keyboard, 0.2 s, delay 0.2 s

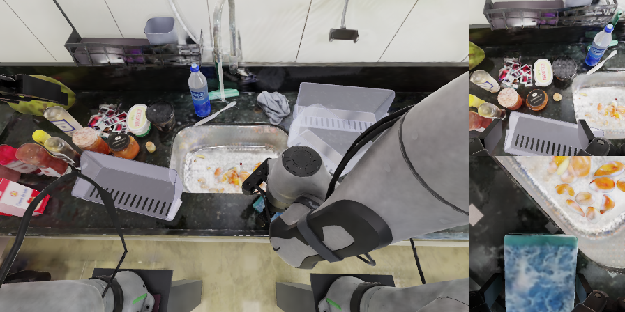R 113 697 178, -1 100 0, 69 0 72, 88. L -359 300 285, 1 86 51, 100 2 -5, 88. Camera 863, -1 88 47, 100 1 0

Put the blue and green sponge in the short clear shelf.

-
